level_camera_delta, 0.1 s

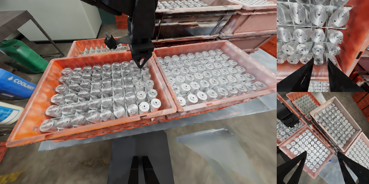R 277 -83 314, -33 83 45, 55 -22 81, 83. L 5 218 263, -1 100 1, -20 -1 98, 37. Base. Camera 444, 0 87 50, 100 0 0

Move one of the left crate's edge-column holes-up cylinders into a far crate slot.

R500500500500500500501 L500501500500500499502 B500500500
